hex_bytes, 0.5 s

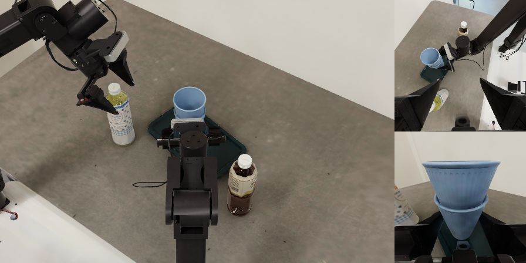R -21 920 766, -6 22 97, 100 1 6, 72. L -166 721 677, 56 81 -20, -29 -3 -96, 88. Camera 1019, 0 78 63, 100 0 0

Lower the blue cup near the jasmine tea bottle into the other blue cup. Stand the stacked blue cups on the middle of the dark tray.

6738BF9118008008004F28018017FE7F580F7FA000
